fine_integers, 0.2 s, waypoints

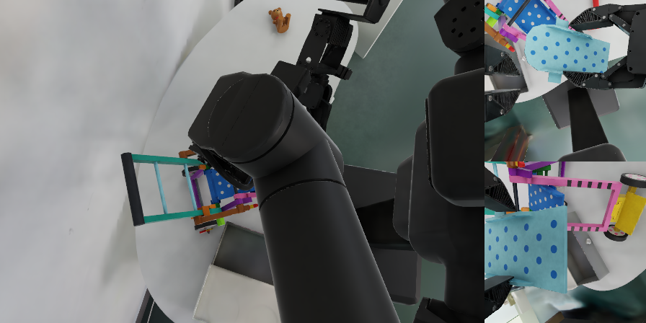R 274 -45 300, 15 77 -62, -83 44 35, 80. L 281 39 397, -36 -2 -93, -89 31 34, 18. Camera 329 160 963, 5 -23 -97, -98 -21 0
27426,-4500,29968,-10875,21790,9368,7993,28056,3882,39689,16547,-22804,-2890,1838

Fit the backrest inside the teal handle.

27903,-2677,31062,-11296,21373,9667,3867,28078,3906,39692,16566,-22799,-2892,1742
